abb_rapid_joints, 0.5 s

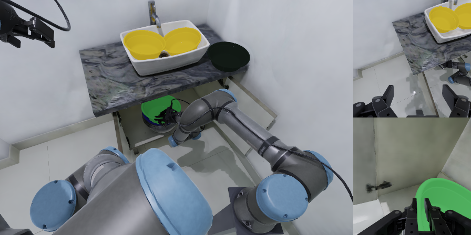R joints -61 -191 -63 39 126 -39, 652 87 477, 30 84 -44, 94 -20 26, 17. L joints -46 -54 -109 -86 72 41, 374 369 1237, 49 1 -87, 0 -100 -1, 88. Camera -108 4 1555, 58 -4 -82, -4 -100 3
T_ROB_R: MoveAbsJ [-60.6,-190.9,-63.4,39.1,125.8,-39.2], vmax, fine, tool0;
T_ROB_R: g_MoveTo 17.2;
T_ROB_L: MoveAbsJ [-45.5,-53.8,-108.8,-85.7,71.8,41.0], vmax, fine, tool0;
T_ROB_L: g_MoveTo 87.6;

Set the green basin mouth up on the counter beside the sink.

T_ROB_R: MoveAbsJ [-60.6,-190.7,-63.5,39.1,125.8,-39.2], vmax, fine, tool0;
T_ROB_R: g_MoveTo 0.1;
